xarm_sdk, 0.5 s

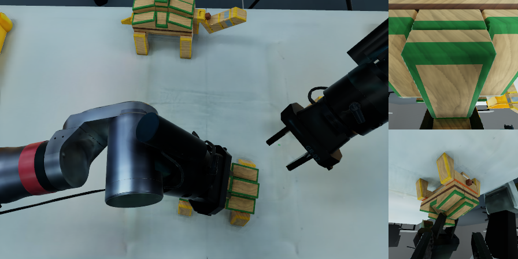R 247 -170 182, -38 54 -75, -82 -58 0, 47. L 191 -66 130, -9 -58 -81, 99 -17 0, 31. Camera 154 0 623, 29 0 -96, 2 -100 1
right.set_servo_cartesian([247.3, -169.6, 181.7, 179.9, 41.5, -54.7])
right.set_gripper_position(831)
left.set_servo_cartesian([190.6, -65.9, 129.5, 179.7, 36.0, 80.3])
left.set_gripper_position(558)

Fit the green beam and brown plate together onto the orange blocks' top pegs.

right.set_servo_cartesian([247.4, -169.3, 181.7, 179.9, 41.5, -54.8])
right.set_gripper_position(847)
left.set_servo_cartesian([190.5, -59.9, 118.1, 179.6, 36.2, 80.3])
left.set_gripper_position(0)
